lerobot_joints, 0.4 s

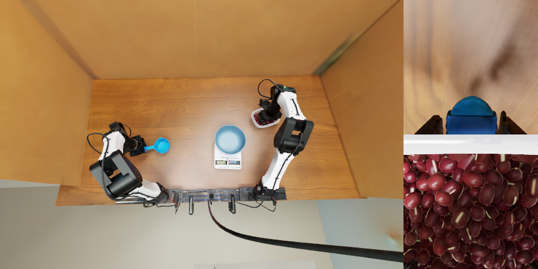R joints -12 133 110 -77 3 -28, 403 -345 47, -15 -4 -99, 31 -95 -1, 64. L joints 32 101 61 -55 11 -69, 252 368 44, 3 -22 -98, 98 20 -1, 38. Camera 36 43 898, 33 0 -95, -2 -100 -1
{"right_j1.pos": -11.7, "right_j2.pos": 132.6, "right_j3.pos": 109.7, "right_j4.pos": -76.9, "right_j5.pos": 3.3, "right_j6.pos": -28.0, "right_grip.pos": 67, "left_j1.pos": 32.2, "left_j2.pos": 100.8, "left_j3.pos": 61.3, "left_j4.pos": -55.3, "left_j5.pos": 11.4, "left_j6.pos": -69.2, "left_grip.pos": 39}

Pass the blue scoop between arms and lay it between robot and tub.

{"right_j1.pos": -11.7, "right_j2.pos": 132.6, "right_j3.pos": 109.2, "right_j4.pos": -76.7, "right_j5.pos": 3.3, "right_j6.pos": -27.6, "right_grip.pos": 55, "left_j1.pos": 32.3, "left_j2.pos": 100.7, "left_j3.pos": 61.0, "left_j4.pos": -55.2, "left_j5.pos": 11.4, "left_j6.pos": -68.6, "left_grip.pos": 28}
